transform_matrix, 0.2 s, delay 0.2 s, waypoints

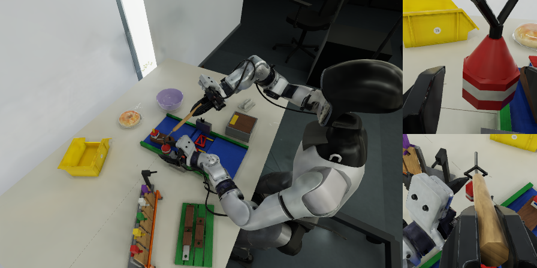R 383 37 254, 56 67 -49, 78 -63 2, 12. L 458 124 109, 99 10 -6, 10 -99 2, 53. Camera 143 435 701, 31 -56 -77, -88 -48 0
right matrix: 0.296 0.776 0.557 0.383 0.387 -0.631 0.672 0.037 0.873 0.017 -0.487 0.254; gripper: 0.012
left matrix: 0.058 0.101 0.993 0.458 0.021 -0.995 0.100 0.124 0.998 0.015 -0.060 0.109; gripper: 0.053

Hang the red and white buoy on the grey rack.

right matrix: 0.295 0.769 0.567 0.383 0.388 -0.639 0.664 0.038 0.873 0.024 -0.487 0.254; gripper: 0.000
left matrix: 0.065 0.103 0.993 0.459 0.023 -0.995 0.102 0.124 0.998 0.016 -0.067 0.110; gripper: 0.000
